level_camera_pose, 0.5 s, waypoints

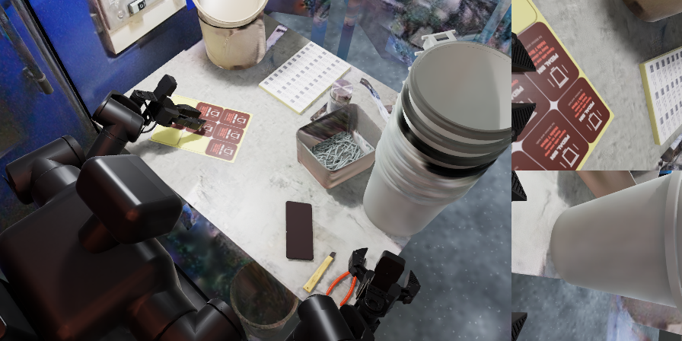R 322 1024 346, 41 59 70, 86 0 -50, 108. L -192 1132 866, 62 70 34, 48 0 -88, 34. Camera 1161, 0 86 51, 100 0 0
R581756336541559570586500450108 L452783467562570534548500412034

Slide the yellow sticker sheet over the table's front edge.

L452786466562570534548500413034
